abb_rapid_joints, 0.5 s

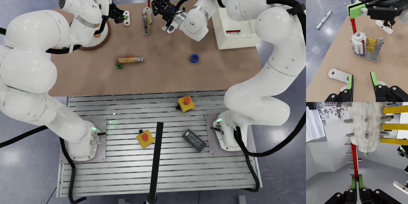R joints -26 30 54 -123 145 125 0, 619 -6 189, 63 76 15, -77 64 0, 8. L joints -38 -4 16 -133 -66 152 99, 550 137 153, 33 -63 -71, -89 -46 0, 40. Camera -219 21 1083, 29 -1 -96, -6 -100 -1
T_ROB_R: MoveAbsJ [-26.3,30.2,54.2,-122.8,145.2,124.5,0.4], vmax, fine, tool0;
T_ROB_R: g_MoveTo 7.6;
T_ROB_L: MoveAbsJ [-38.0,-4.2,16.4,-132.9,-66.3,151.8,99.4], vmax, fine, tool0;
T_ROB_L: g_MoveTo 40.0;

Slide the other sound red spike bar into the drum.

T_ROB_R: MoveAbsJ [-26.0,31.0,53.9,-122.7,145.1,124.2,-0.3], vmax, fine, tool0;
T_ROB_R: g_MoveTo 0.0;
T_ROB_L: g_MoveTo 40.3;
